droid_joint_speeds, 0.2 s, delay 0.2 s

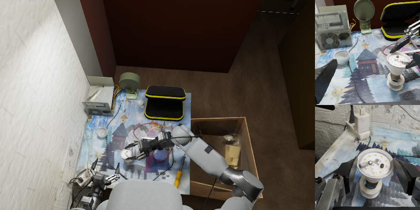R joints -23 58 -33 87 24 -5 -56, 355 135 99, -20 87 -45, 96 25 7, 55. L joints 127 -74 -32 -132 -12 -11 -1, 301 209 151, 96 -13 -26, -13 -99 3, 100. Camera 9 -17 1295, 47 1 -88, 7 -100 2

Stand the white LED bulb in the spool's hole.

[-0.03, 0.03, -0.02, -0.08, -0.03, 0.08, 0.01, 0.63, 0.00, 0.00, 0.00, 0.00, 0.00, 0.00, 0.00, 0.00]
